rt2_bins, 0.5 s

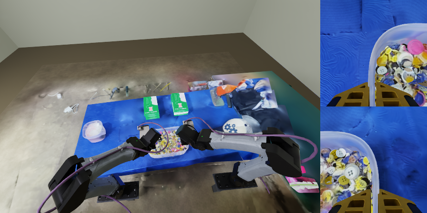R 245 -85 88, 60 6 -80, 6 -100 -3, 2. L 233 151 88, 58 1 -82, 6 -100 3, 2. Camera -101 75 815, 63 -3 -78, -8 -100 -3

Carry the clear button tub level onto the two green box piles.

0 128 128 128 128 129 129 255 128 127 128 127 129 128 253
